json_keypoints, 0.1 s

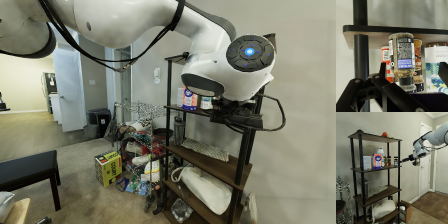R 816 -211 62, 87 33 -38, -35 94 1, 77. Camera 289 -379 124, 67 71 -20, 73 -68 5
{"arm": {"points": [711.8, -249.9, 107.1, 832.4, -255.9, 60.8, 798.8, -165.4, 62.2]}}

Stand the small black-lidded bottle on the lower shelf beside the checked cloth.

{"arm": {"points": [721.0, -253.2, 109.3, 843.2, -258.3, 67.0, 808.6, -167.7, 67.1]}}
